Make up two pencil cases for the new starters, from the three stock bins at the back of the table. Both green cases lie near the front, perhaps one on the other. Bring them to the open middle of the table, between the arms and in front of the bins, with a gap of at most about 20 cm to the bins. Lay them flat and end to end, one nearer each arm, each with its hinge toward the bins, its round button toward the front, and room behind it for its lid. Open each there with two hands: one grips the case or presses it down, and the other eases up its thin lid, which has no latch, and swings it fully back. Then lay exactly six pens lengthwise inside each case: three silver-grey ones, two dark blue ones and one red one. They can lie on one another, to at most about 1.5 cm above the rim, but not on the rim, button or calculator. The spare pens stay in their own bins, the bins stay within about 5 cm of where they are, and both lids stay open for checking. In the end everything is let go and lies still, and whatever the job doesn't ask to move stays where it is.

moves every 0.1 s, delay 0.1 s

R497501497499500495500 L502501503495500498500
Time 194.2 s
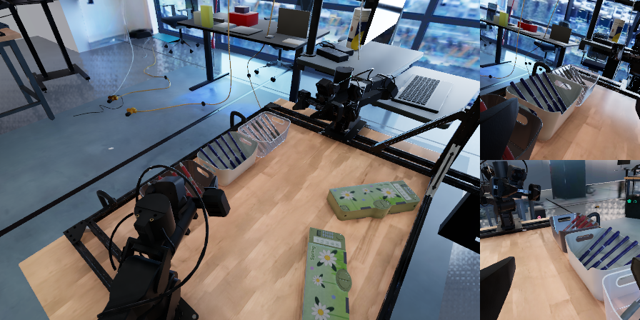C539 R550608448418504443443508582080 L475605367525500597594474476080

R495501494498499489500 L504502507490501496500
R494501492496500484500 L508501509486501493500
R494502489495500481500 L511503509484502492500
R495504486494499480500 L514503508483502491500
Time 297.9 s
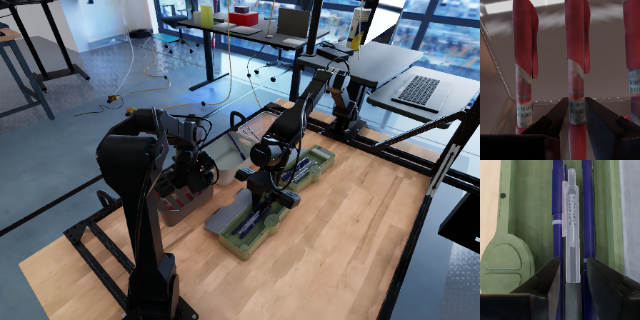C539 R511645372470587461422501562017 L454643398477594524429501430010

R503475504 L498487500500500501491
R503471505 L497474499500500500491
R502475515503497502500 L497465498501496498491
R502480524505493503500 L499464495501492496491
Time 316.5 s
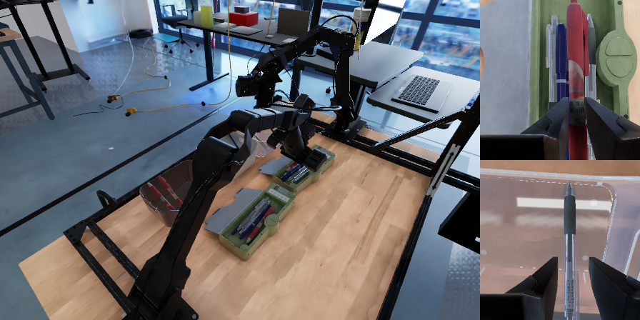C539 R517634463495600506441502419021 L547635419534588534570501428010

hold
hold
R495510504 L501509501
R490520506 L501518500
R490523507 L500519500500500500514
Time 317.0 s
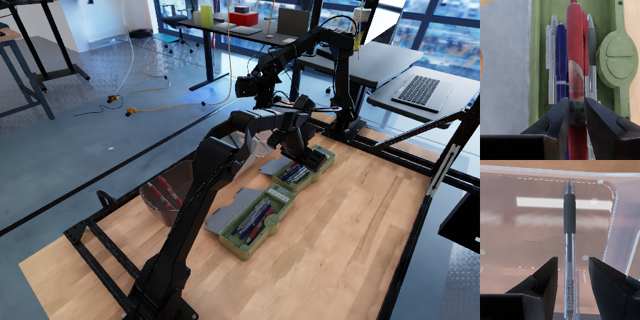C539 R515638464495600506441502419021 L547638419534587534570501428010

R492520506 L500513500500500500508
R495514504 L499506500500500500505
R497508502 L500502499
R499504501500499500479 L499493499
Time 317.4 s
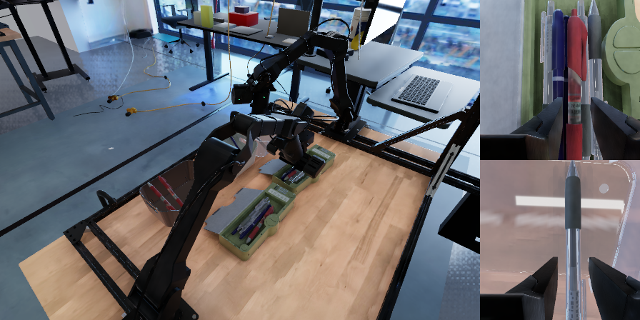C539 R513644466495600506441502419021 L547641419534587534570501428018

R500502500500499500479 L498485498
R500501500500500500491 L497479497
R500500500500500500491 L497477497
R501487502500500500491 L491485490
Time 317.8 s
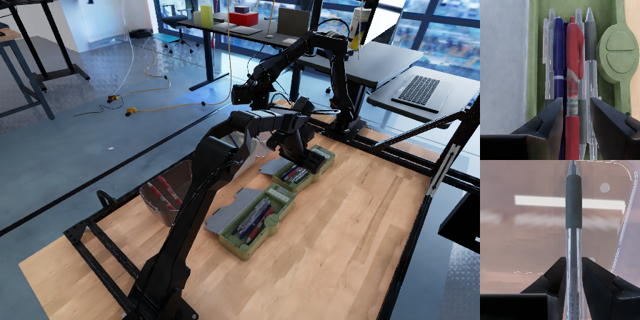C539 R513644466495600506442502419010 L546635418534588534570501428018

R501474503 L485492482501499499500
R500466501499504501491 L484497480
R501465500497507501491 L487498483501499499500
R501465499497508502491 L488497485
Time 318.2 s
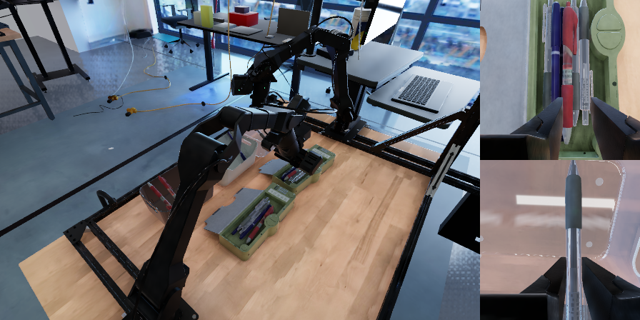C539 R513632466494600505438500421010 L541631411535587535570501429018

R501471486496509502491 L486497482501499499500
R501478474495511501491 L484496479501499499500
R500488480496508501491 L489498487
R499496482496508501491 L489498486501499499500
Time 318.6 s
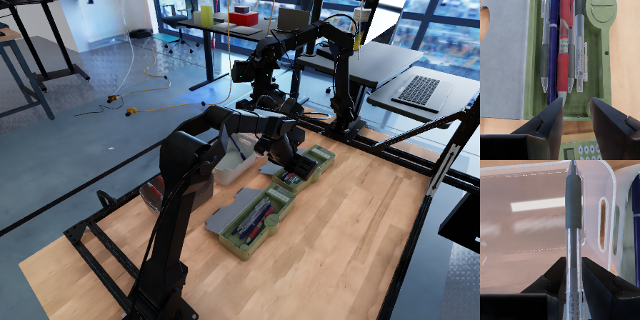C539 R513623460492600501429496430010 L536630405535586537571501430018

R499500477496510501491 L486497481
R500500470495512502491 L482496477501498499508
R500501470494512501491 L482495478501498499508
R499502470494512501491 L483496477501499499512
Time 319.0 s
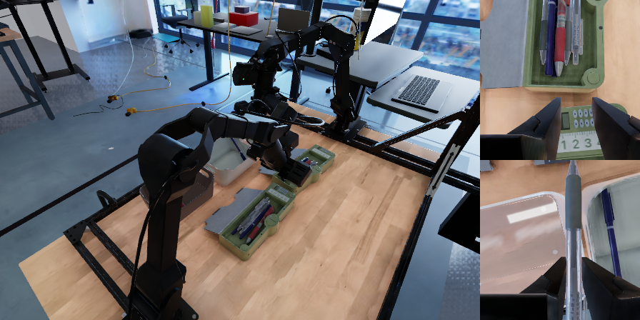C539 R513623451490599498420491441010 L530628398536585539572501431022

R500502470494512501491 L482496478501499499508
R500501470494513501491 L482496477501499499510
R500500470494512501491 L482496477501498499507
R499501470494512500491 L482496477501498499510
